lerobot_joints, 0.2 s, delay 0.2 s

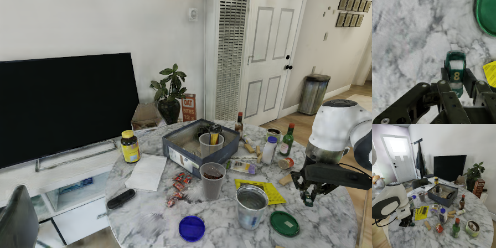R joints -2 15 -4 -169 -20 184 77, 296 -5 61, -2 0 -100, 89 45 -1, 26. Camera 263 606 579, 65 -62 -44, -70 -71 -3
{"j1.pos": -2.5, "j2.pos": 14.8, "j3.pos": -4.2, "j4.pos": -168.7, "j5.pos": -20.3, "j6.pos": 183.7, "j7.pos": 76.5, "grip.pos": 29}

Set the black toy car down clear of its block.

{"j1.pos": 8.4, "j2.pos": 25.1, "j3.pos": -11.4, "j4.pos": -167.5, "j5.pos": -19.5, "j6.pos": 194.3, "j7.pos": 71.9, "grip.pos": 0}
